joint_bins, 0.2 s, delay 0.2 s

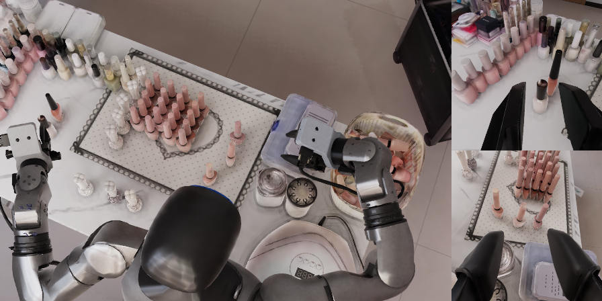R joints -76 -67 44 1 48 23 70, 295 -52 207, 0 84 -55, 99 8 12, 37. L joints 28 33 62 -31 -59 45 9, 167 426 140, 76 54 -37, 57 -82 -3, 28. Camera -163 -116 1320, 34 14 -93, 38 -93 0

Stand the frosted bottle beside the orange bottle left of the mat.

128 128 128 128 128 128 128 121 128 128 128 128 128 128 128 89
